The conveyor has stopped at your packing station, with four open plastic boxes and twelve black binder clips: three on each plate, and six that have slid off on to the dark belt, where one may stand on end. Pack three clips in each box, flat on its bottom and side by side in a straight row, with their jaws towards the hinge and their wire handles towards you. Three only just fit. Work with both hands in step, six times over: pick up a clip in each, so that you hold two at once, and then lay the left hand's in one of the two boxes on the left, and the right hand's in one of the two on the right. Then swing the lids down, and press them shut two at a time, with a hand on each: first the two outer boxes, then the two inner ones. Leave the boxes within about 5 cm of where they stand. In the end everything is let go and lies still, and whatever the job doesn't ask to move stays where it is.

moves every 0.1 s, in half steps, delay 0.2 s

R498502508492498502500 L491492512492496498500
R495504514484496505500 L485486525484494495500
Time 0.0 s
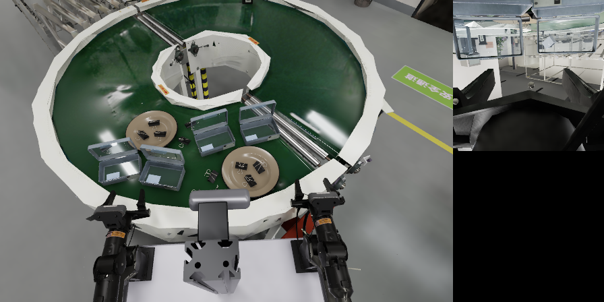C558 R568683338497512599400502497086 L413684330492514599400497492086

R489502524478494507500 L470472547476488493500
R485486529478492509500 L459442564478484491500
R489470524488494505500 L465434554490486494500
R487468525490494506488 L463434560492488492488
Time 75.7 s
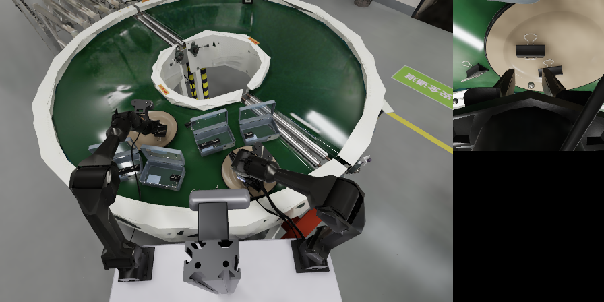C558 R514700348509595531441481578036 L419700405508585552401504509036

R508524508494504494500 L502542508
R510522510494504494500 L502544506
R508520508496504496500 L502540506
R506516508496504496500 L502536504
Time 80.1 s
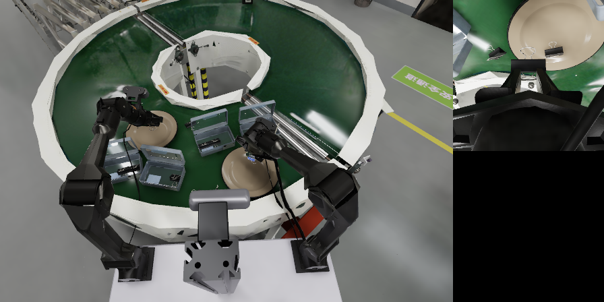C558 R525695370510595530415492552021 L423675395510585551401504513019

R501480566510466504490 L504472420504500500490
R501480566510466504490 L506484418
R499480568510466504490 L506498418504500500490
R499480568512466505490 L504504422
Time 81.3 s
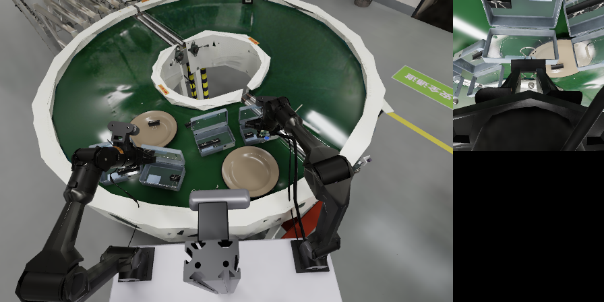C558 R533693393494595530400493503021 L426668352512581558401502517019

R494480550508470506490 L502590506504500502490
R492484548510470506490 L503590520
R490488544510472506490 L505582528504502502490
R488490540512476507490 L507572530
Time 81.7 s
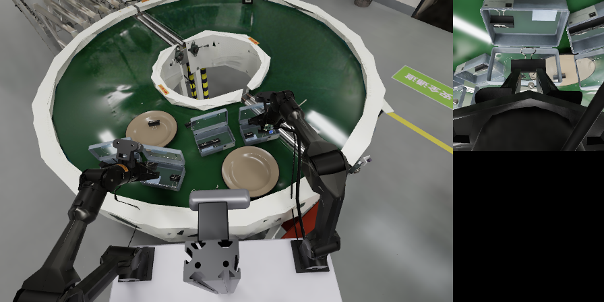C558 R536693400491596528401494486021 L427679347512579560402502517019

R486486535512480509490 L507566528500502500490
R484490533512484509490 L505558528500500500490
R485492531514488511490 L505550526
R483492529514492511490 L503544524
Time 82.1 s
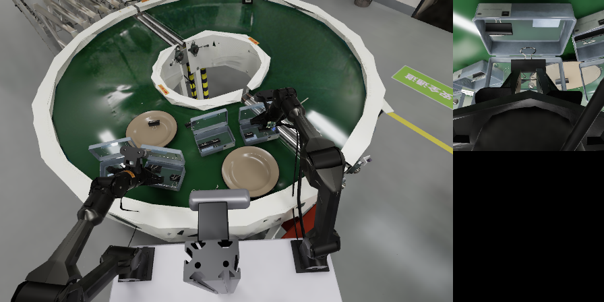C558 R537696403488596525404495473021 L428688350512577563402501519019

R483490529516494511490 L503538520
R483490529516494511490 L501536518
R483490529516494511490 L501536518496500502490
R483490527516494511490 L501536518
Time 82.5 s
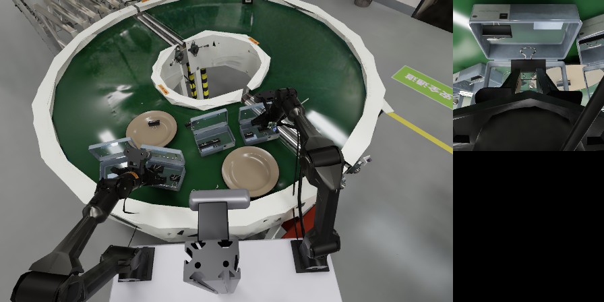C558 R537698405486596525406495468021 L429693352513576564402500519019

R483490527516496511490 L503536516
R483486525514498511490 L501530514
R481482523514500511490 L500524510
R483478521514500511490 L500522510
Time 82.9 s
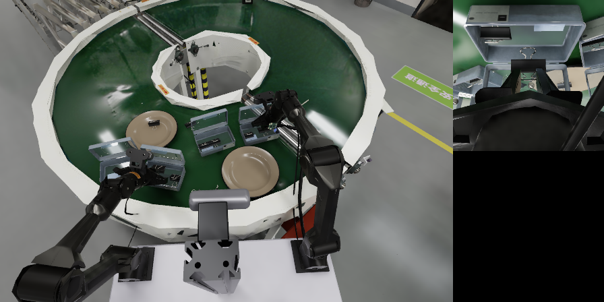C558 R537700406485596525407495464021 L429695353513576564402500519019

R481476523514500511490 L500520508
R481476521514500511490 L500520508
R481476521514502511490 L498520508
R485478517512502509490 L498516506
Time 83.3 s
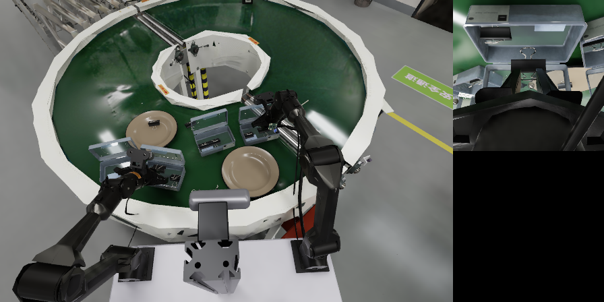C558 R537701406485596526407495464021 L429696354513576564402500519019

R491480512508500506490 L498508504
R496484506506500504490 L498502504
R498490504
R500494502
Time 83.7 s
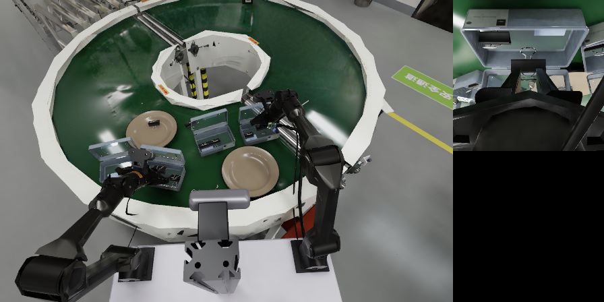C558 R535699408482594529407493464021 L429698354512577563402500519019

hold
hold
hold
hold
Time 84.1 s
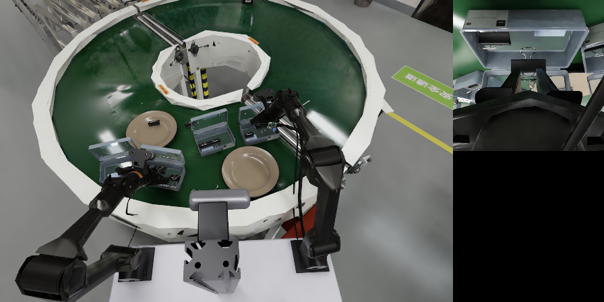C558 R535698409481593531407493464021 L429698354512577562402500519019

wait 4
R500512504498500498490 L500510500494502500490
R500524506494502496490 L500520502488504501490
R500534506494502496490 L500532502486504501490
R500542504 L500538500484504501490
R498542502 L500542498486502501490
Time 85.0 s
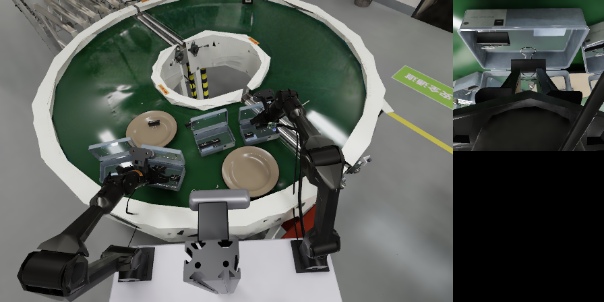C558 R535699409481593530407493464020 L429700355513579560402500520019

R498540502 L502540498490502502490
R498532500 L502526498494500500490
R496530498 L504524496
R496528498 L504526492
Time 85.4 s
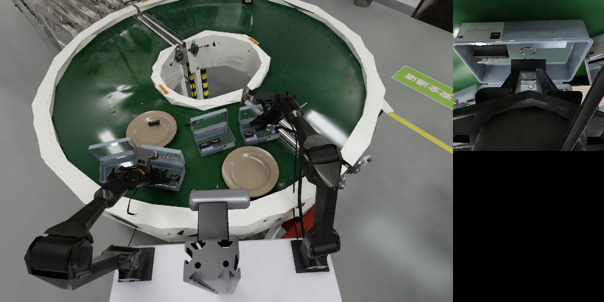C558 R535704410482594530407493465020 L429706356512583555402500522019

R496526498 L504526490
R494526498 L509524488
R490526498 L513522489
R490522498 L513518489
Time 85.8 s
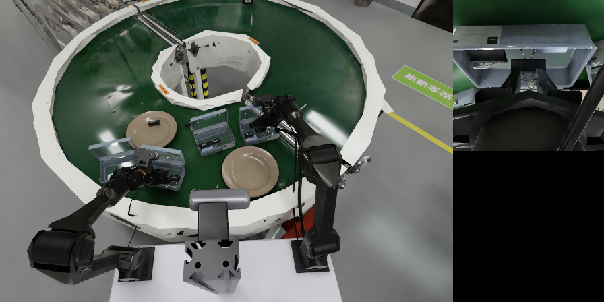C558 R535706410482594530407493465020 L429708357512583555402500521019

R490520496 L513514487
R490520496 L511514486
R492520496 L509514486
R494520496 L507516488
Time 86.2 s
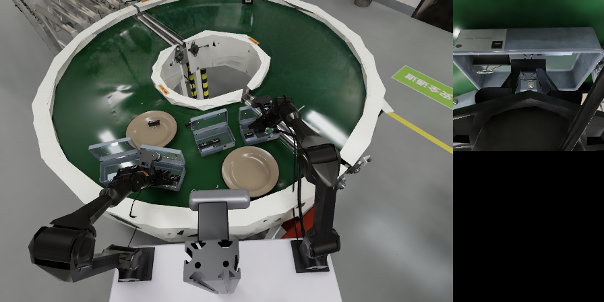C558 R534708409482594530407493464020 L431710356512582555402501521019

R496518496 L505512488
R498514496 L502510490
R498512498 L503508488
R498512498 L503508488
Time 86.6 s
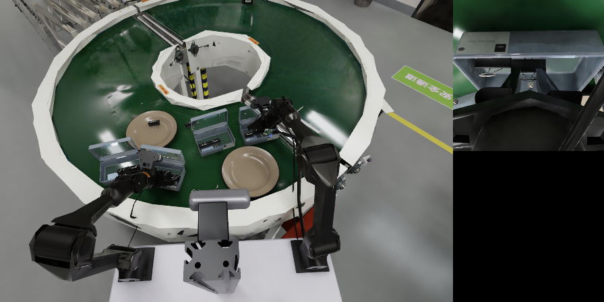C558 R533709409482594530407493465020 L431711356512582555402501521019

R498510498 L503508488
R498506498 L500508490
L500506492
L500502496
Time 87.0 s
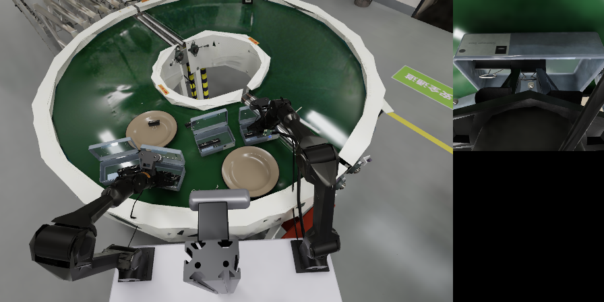C558 R533710409483594529407494465020 L432711356512583555402501521019

hold
L502502496
L502502496
hold
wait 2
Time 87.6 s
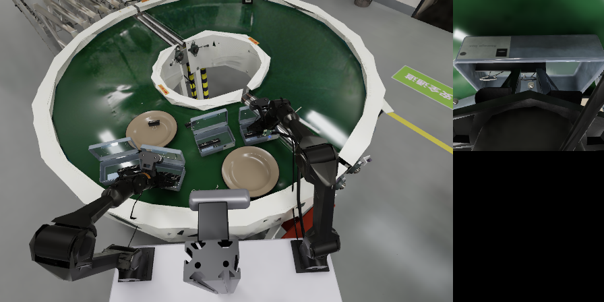C558 R533711409483594529407494465020 L432712355512583555402501521019

R500500500500500500514 L500500498498500500514
R500500500500500500509 L500502498498500500510
R500500500500500500506 L500502498498500500507
hold
hold
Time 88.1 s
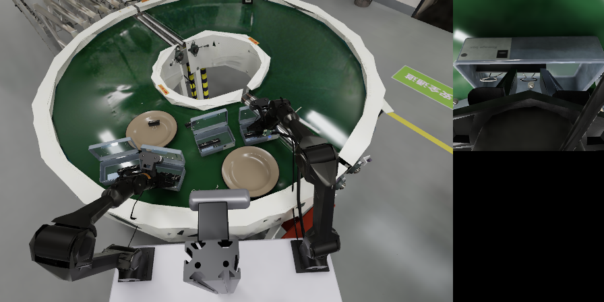C558 R533711409483594529407494465029 L432712355512583554402501521028

hold
R502490500 L498488500
R502482498 L498480498
R504468496 L498466496
R504454494 L496454496
R497436486502496500500 L492438496
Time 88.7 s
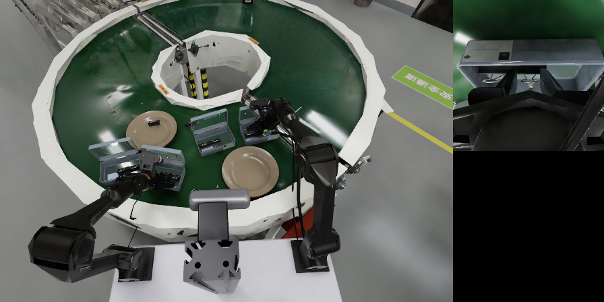C558 R533710409483594528407494465029 L432711354512584553402501521028

R487426475502492500500 L490428496
R470438459502486498500 L482418495500496500500
R450452446500480498500 L476414495500494500500
R449468444500480498500 L474424497498494500500
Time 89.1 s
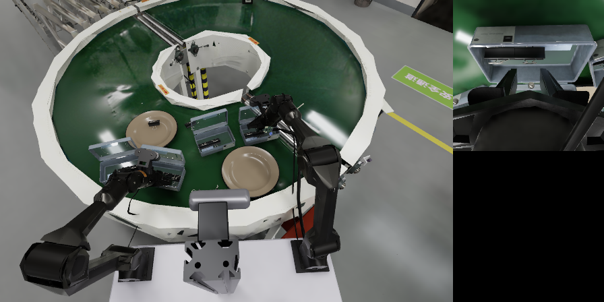C558 R532702406482594529407494463029 L431702352513584553402501522028

R447482440498478496500 L472424503498492500500
R445488435498476496500 L472422509496492500500
R443490435498474494500 L469418513496492500500
R458494452498480496500 L478442509498494500500
